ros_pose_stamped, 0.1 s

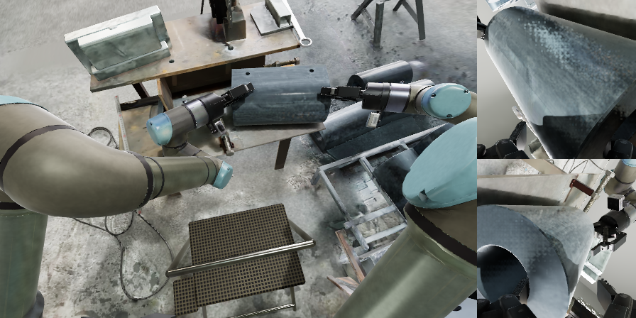R 740 -234 144, 23 95 -19, -56 29 78, 77. L 743 7 135, 70 -66 -26, 23 56 -80, 79. Camera 206 -56 730, 44 9 -89, 9 -99 -5
right_pose: {position: {x: 0.7402, y: -0.2344, z: 0.1441}, orientation: {x: -0.161, y: 0.755, z: 0.573, w: 0.276}}
right_gripper: {position: 0.0768}
left_pose: {position: {x: 0.7425, y: 0.0071, z: 0.1348}, orientation: {x: -0.087, y: 0.790, z: -0.462, w: 0.394}}
left_gripper: {position: 0.0786}

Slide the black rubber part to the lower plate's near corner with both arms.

right_pose: {position: {x: 0.7380, y: -0.2346, z: 0.1448}, orientation: {x: -0.161, y: 0.755, z: 0.572, w: 0.276}}
right_gripper: {position: 0.0766}
left_pose: {position: {x: 0.7425, y: 0.0072, z: 0.1329}, orientation: {x: -0.088, y: 0.791, z: -0.461, w: 0.393}}
left_gripper: {position: 0.0790}
